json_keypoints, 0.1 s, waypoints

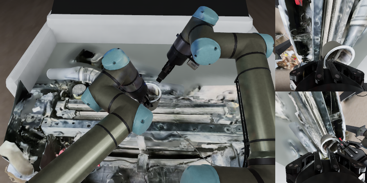R 662 -88 382, 2 38 -92, -90 42 15, 31. L 568 -42 314, 16 -39 -90, 99 8 14, 10. Camera 79 -9 953, 66 2 -75, 4 -100 0
{"right": {"points": [659.0, -134.0, 493.0, 684.8, -98.7, 378.3, 638.7, -77.1, 386.1]}, "left": {"points": [548.0, 4.9, 422.5, 582.6, -41.0, 316.1, 553.0, -43.5, 311.8]}}

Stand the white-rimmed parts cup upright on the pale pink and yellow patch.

{"right": {"points": [666.1, -104.1, 453.7, 692.2, -69.0, 339.0, 645.9, -47.4, 346.7]}, "left": {"points": [548.1, 5.3, 421.8, 577.9, -40.8, 314.6, 558.2, -42.6, 311.8]}}
